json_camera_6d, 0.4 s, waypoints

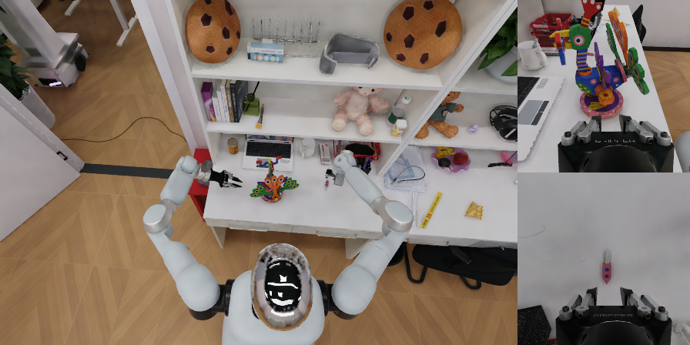R 400 34 1549, 0 25 97, -96 -26 7, 36. L -96 61 1463, 84 28 46, -1 86 -50, 28. Camera 1442, -1 -49 -87
{"right": {"position": [0.400, 0.034, 1.549], "rotation": [-0.266, 0.934, -0.240, -0.964, -0.256, 0.070], "gripper": 0.036}, "left": {"position": [-0.096, 0.061, 1.463], "rotation": [0.544, -0.415, -0.729, -0.014, 0.864, -0.503], "gripper": 0.028}}

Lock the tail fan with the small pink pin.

{"right": {"position": [0.398, 0.063, 1.608], "rotation": [-0.254, 0.938, -0.237, -0.964, -0.227, 0.138], "gripper": 0.034}, "left": {"position": [-0.096, 0.061, 1.463], "rotation": [0.543, -0.415, -0.730, -0.015, 0.865, -0.502], "gripper": 0.028}}
